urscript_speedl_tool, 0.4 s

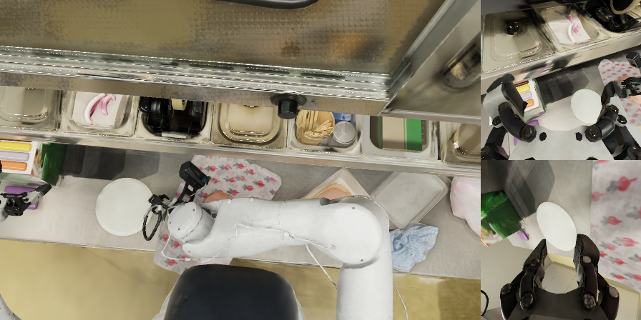R -209 1038 167, -50 79 36, 64 62 -46, 44. L -450 832 207, 45 29 85, 89 -4 -46, 120. Camera 1118, 0 96 26, 100 0 0

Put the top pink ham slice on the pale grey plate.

speedl(in_tool([0.067, 0.043, -0.150, 0.02, 0.04, 0.05]), a=5) # right
rq_move(162) # right
speedl(in_tool([0.000, 0.000, 0.000, 0.00, 0.00, 0.00]), a=5) # left
rq_move(0) # left
